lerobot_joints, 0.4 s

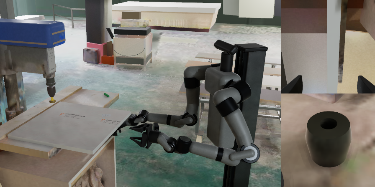R joints 10 -2 27 -102 -10 20 -31, 610 -353 -176, 94 0 -34, 0 -100 0, 83. L joints 15 40 -5 -136 -58 -11 -12, 537 90 16, 82 -57 -1, 0 1 -100, 49. Torso joints 480. Base. Camera 834 1438 718, -23 -91 -34, -97 24 0
{"right_j1.pos": 9.9, "right_j2.pos": -2.0, "right_j3.pos": 27.0, "right_j4.pos": -102.2, "right_j5.pos": -10.0, "right_j6.pos": 19.8, "right_j7.pos": -30.7, "right_grip.pos": 93, "left_j1.pos": 14.5, "left_j2.pos": 40.3, "left_j3.pos": -5.1, "left_j4.pos": -135.5, "left_j5.pos": -58.0, "left_j6.pos": -10.7, "left_j7.pos": -11.9, "left_grip.pos": 54, "t1.pos": 480.0, "forward.pos": 0.0, "left.pos": 0.0, "turn_left.pos": 0.0}

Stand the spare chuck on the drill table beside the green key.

{"right_j1.pos": 4.4, "right_j2.pos": -2.0, "right_j3.pos": 26.9, "right_j4.pos": -94.3, "right_j5.pos": -10.4, "right_j6.pos": 17.4, "right_j7.pos": -29.3, "right_grip.pos": 93, "left_j1.pos": 14.5, "left_j2.pos": 40.3, "left_j3.pos": -5.1, "left_j4.pos": -135.5, "left_j5.pos": -58.0, "left_j6.pos": -10.7, "left_j7.pos": -11.9, "left_grip.pos": 55, "t1.pos": 480.0, "forward.pos": 0.0, "left.pos": 0.0, "turn_left.pos": 0.0}
